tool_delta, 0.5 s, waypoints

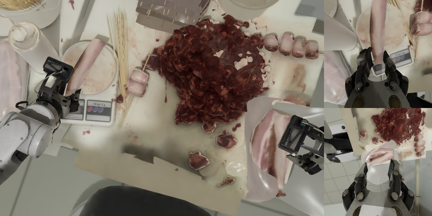R 295 968 84, -44 87 23, 46 0 89, 61. L -243 1160 246, 24 78 57, 92 1 -39, 28. Camera 1222, 0 99 17, 100 0 0

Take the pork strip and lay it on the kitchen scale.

R500500500500500500501 L494507503500500500472
